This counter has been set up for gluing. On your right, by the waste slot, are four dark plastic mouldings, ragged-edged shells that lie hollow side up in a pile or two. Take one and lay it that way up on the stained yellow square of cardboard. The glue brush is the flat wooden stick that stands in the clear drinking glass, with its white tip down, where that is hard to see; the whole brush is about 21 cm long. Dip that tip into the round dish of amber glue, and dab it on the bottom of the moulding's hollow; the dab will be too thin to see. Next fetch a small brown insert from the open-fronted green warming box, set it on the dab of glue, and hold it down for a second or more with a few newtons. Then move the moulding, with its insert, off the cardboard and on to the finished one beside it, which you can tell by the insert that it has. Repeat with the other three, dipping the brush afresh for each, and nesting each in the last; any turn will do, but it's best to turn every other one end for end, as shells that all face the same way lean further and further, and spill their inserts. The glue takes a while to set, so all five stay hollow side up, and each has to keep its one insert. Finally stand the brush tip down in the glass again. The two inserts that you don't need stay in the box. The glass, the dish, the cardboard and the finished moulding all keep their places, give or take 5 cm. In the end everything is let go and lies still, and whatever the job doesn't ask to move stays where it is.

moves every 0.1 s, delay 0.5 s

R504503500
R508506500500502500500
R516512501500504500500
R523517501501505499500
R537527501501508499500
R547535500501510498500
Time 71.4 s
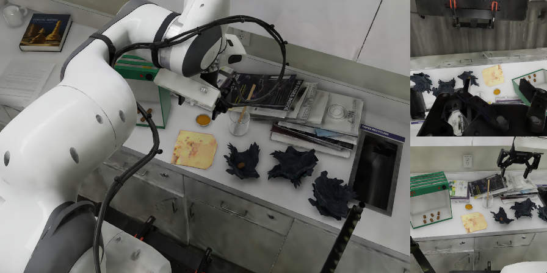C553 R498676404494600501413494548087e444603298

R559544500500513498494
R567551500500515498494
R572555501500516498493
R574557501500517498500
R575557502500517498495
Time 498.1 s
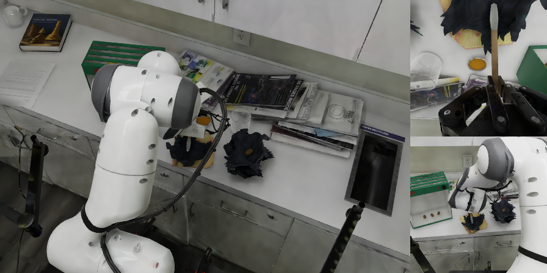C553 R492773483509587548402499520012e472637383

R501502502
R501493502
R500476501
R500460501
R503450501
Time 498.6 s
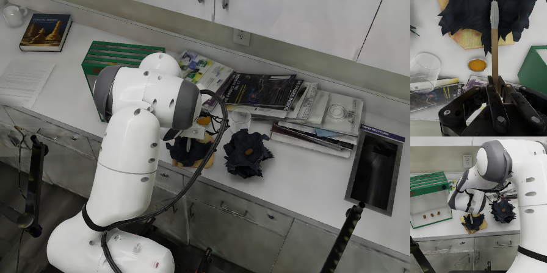C553 R492774484510587549402500520012e473639384

R504446497
R514454497497502500490
R523464498497504500490
R538473504498506501490
R550478512499507501490
R564478522500509502490
R573477529501510502490
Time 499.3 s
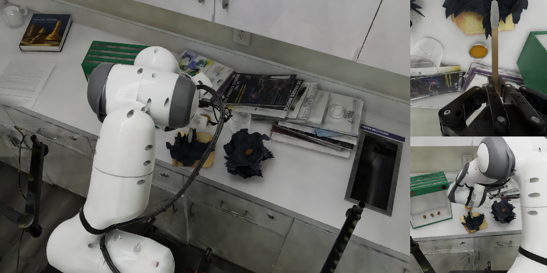C553 R494762488510585552402500519012e471634381

R577479535502510502490
R577482538502510502490
R570486537502509501490
R563489536502509501490
R548497530501507501490
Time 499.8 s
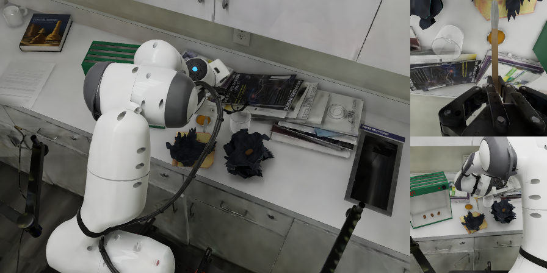C553 R512752492515585551403502525012e472631378

R536503526501506501490
R522512519500504501490
R512518513
R505515508
R502510506
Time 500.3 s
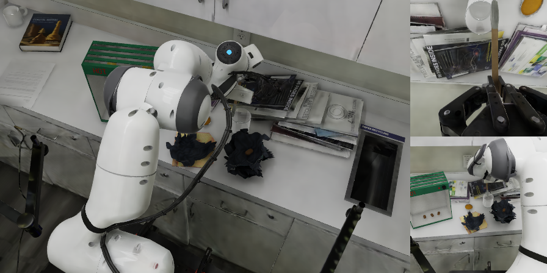C553 R539743501521582553407501536012e478637381

R501503505
R501500504
R501499503
R501500502
hold
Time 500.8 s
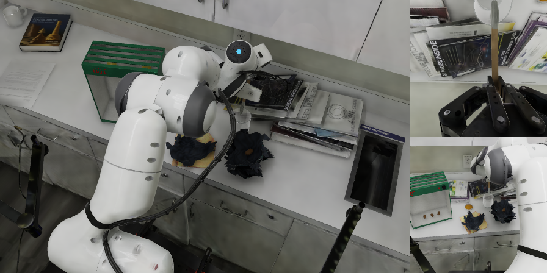C553 R547747506523582553408501538012e481645385

hold
hold
hold
hold
hold
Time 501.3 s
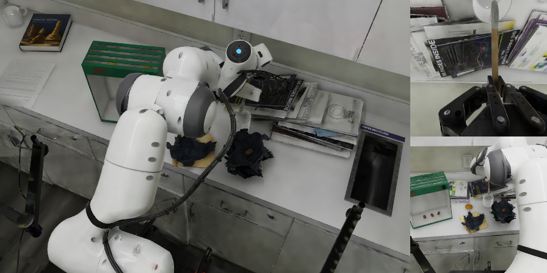C553 R547747507523582553408500539012e481646385

hold
R499507500
R498515500502500499490
R498527499503500499490
R499536499505500498490
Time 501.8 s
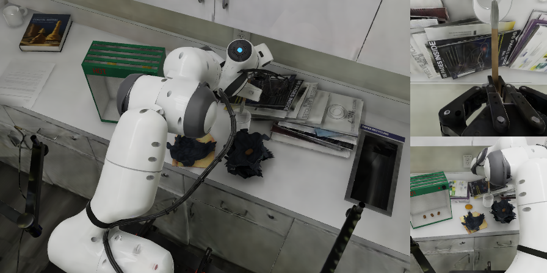C553 R547748507522582552408500540012e482647385

R499541498505499498490
R501542496504499498490
R501538496503499498490
R501533497503499497490
R501524500503498497490
R501517501503498498490
R502508502503498498490
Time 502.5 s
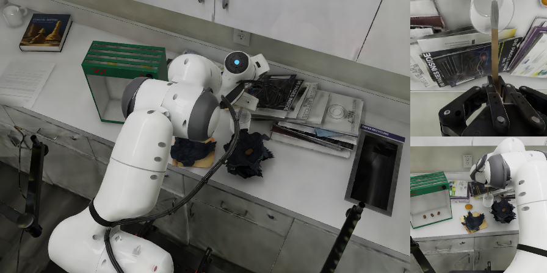C553 R546759506523582553409499541012e484652387

R503501503503498498490
R503497503503498498523
R502496503503498498523
R501496502503499498522
R501497501502499497514
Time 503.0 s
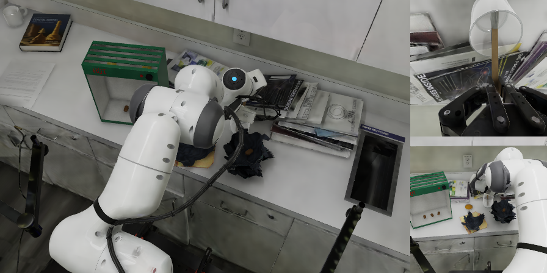C553 R545772504523582553409499541012e486659389

R501499500502499498505
hold
hold
R500500498
R499499498
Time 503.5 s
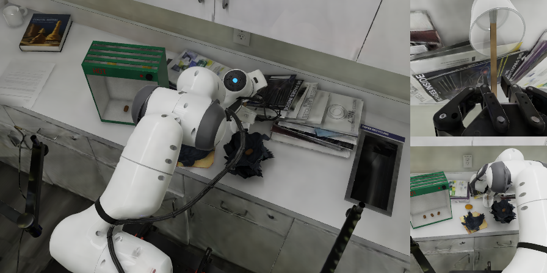C553 R546772504523581554408499540032e487660388

R499499499
R499499499
R499499499
R497492494
R495485490
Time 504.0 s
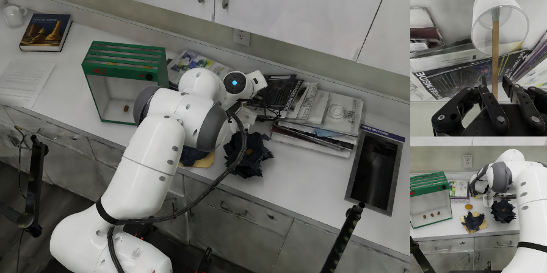C553 R546772505524580556408500539035e488661388

R492475483
R490465477
R490466475
R490470476
R492480480
R493488484
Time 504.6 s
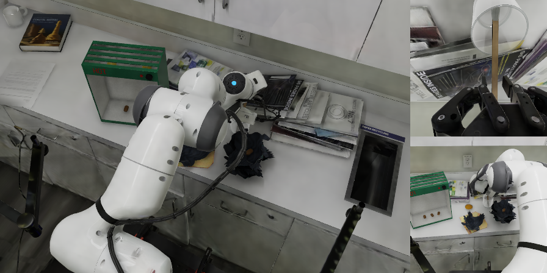C553 R546771504524579556408500540035e488659388

R495494488
R497497491
R498497493
R499496494
R499495496
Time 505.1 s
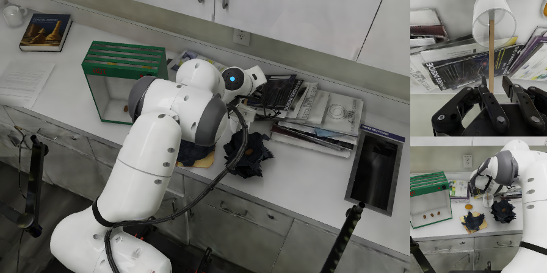C553 R544761500524579556408500540035e487650384

R499496497
R499498499
hold
hold
hold
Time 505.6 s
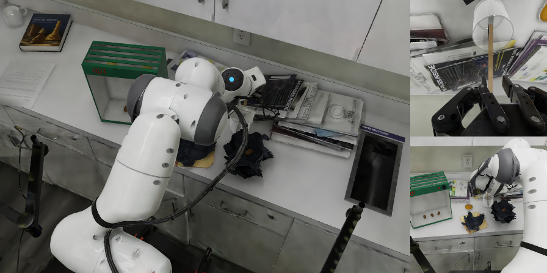C553 R543761498524580556408500540035e487648384

R499501501e500501501
R496501501499500502500e500500500
R490502501499500503500e501498499
R484503501498500505500e502496497
R477503500498500508500e503494495
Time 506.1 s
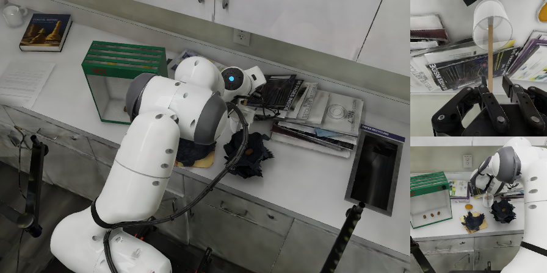C553 R543760497524580555408500540035e487646383

R471503498497501510500e504491493
R466502496496502512500e504489492
R462502494495502512500e504487490
R458502490494503513500e504485489
R455502486493504513500e505484488
R453502483492504512500e505483486
R453501479491505511500e505482485
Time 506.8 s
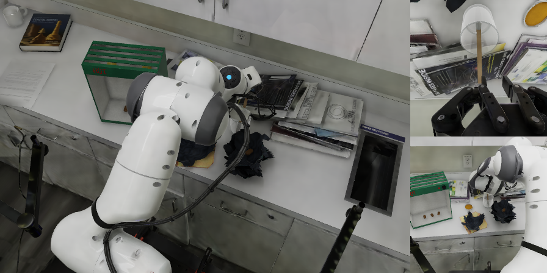C553 R535761498518582555408495538035e488645382

R454501475490506510500e504481485
R455500471489507509500e503481484
R458500467489507507500e503480483
R461499465489508505500e502480483
R465498463489509503500e501480482
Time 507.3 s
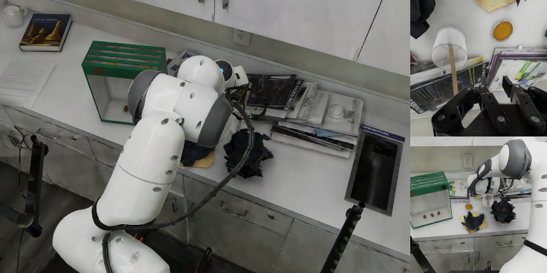C553 R518762497506587549409484539035e489641379

R470498462489509500500e501480482
R475497461490510498500e500481482
R480496462492510496500e499481483
R486495463493511495500e498482483
R491494466495511494500e497482484
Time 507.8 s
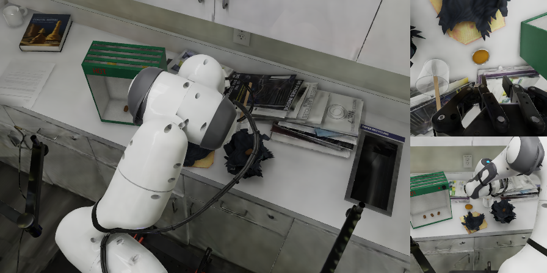C553 R499763488498592539413480544035e491636374

R495493469496511493500e497483484
R499493472498511492500e496484485
R501492475500511491500e496486486
R504492479501510491500e496487487
R506491483502510492500e496488488
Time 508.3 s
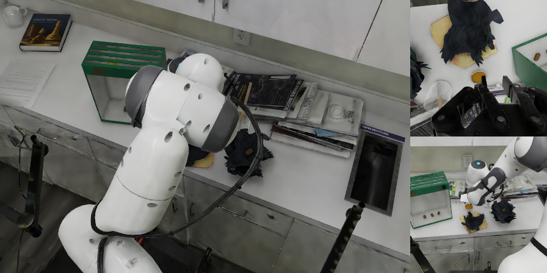C553 R487763475502596528415487551035e491630368

R508491487502509493500e496489490
R509491491503509493500e496491492
R509491495503508494500e496493493
R508492499503507496500e497494495
R508493502503506497500e497496497
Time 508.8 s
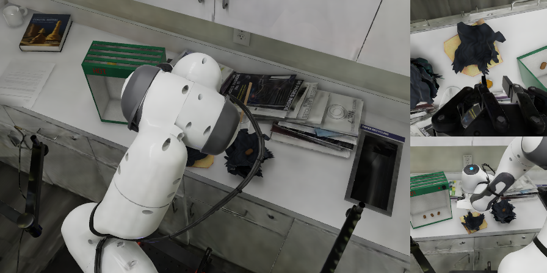C553 R483763464513596525418496557035e490626364

R508493504503505498500
R508494505503505498500
R508494505503505498500
R508494506503505498500
R507494505502504499500
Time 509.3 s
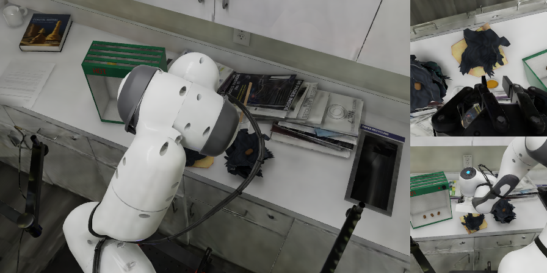C553 R482762460519595525420500561035e490623361

R505496505501503499500
R504498504
R502500504
R500501503
R499501502
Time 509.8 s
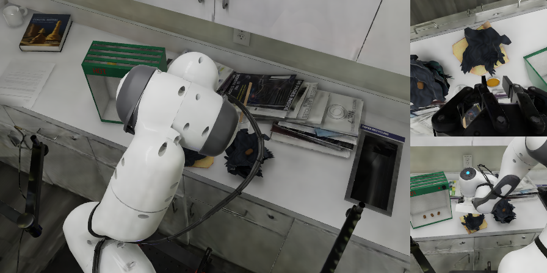C553 R483761460521594526422500563035e489623361

R498502502
R498502501
R498502501
R498502501
R498502501
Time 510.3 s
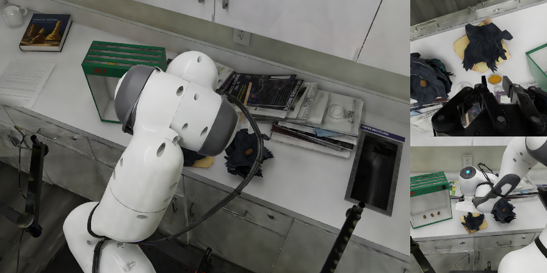C553 R485759461522594526424501564035e489622360

R498502501
R499502501
R499502501
R495504504501500500500
R490505507502500499500
R481509515504500498500
R474512521505500496500
R464518530508500494500
R456522536509500493500
R448526543511500492500
R443528547512501491500
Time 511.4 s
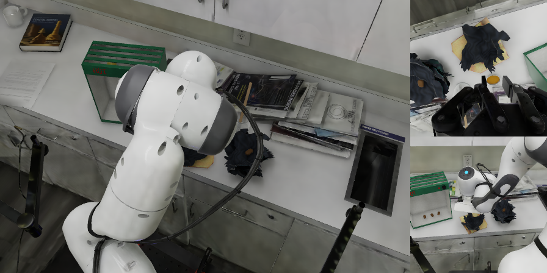C553 R483760462523594527423500564035e488623362

R441530550512501491500
R441531552512501491500
R444531551512500492500
R448531549512500492500
R460531545510500493500
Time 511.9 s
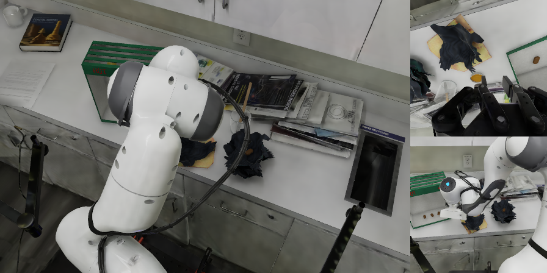C553 R467766473531588536423501564035e482630373

R471530541509500494500
R489530538506500496500
R503531536504500498500
R511527530
R514523524
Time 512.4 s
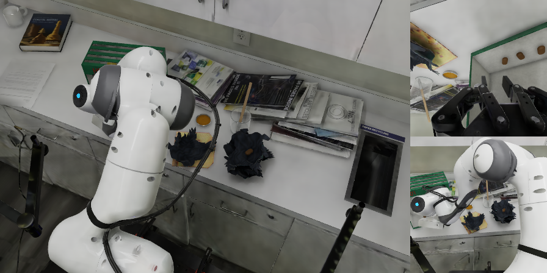C553 R444774490541577548423501564035e469645388

R509516515
R503510509499497500500
R500506505499496500500
R498504503499495500500
R498504501498495500500
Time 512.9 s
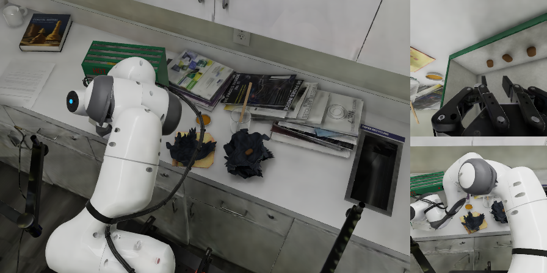C553 R440783502546572552425500566035e462658395

R498505500498495500500
R499504500498496500500
R500503500
R500502500
hold
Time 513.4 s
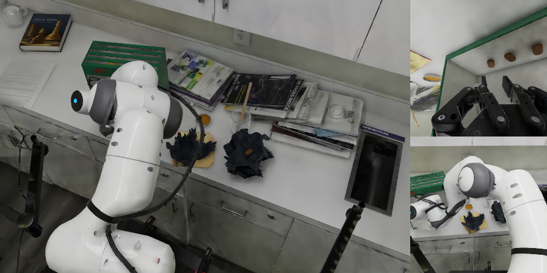C553 R442785505547571552426499567035e462662396

hold
hold
hold
R503505504
R506511508
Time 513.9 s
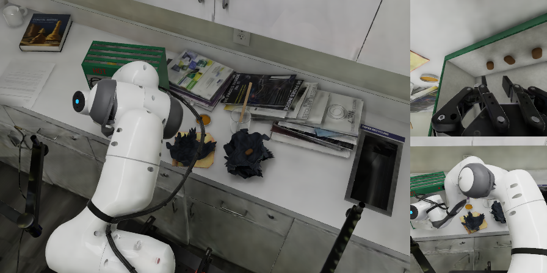C553 R441786505545572553423500564035e463663396

R509517511
R510522513
R508521512
R506519511
R504516510
R503513509
R503512508
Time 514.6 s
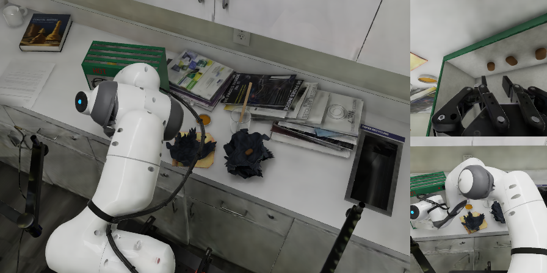C553 R443789506545572553423501564035e463665396

R503512508
R502509506
R501505504
R500502502
hold
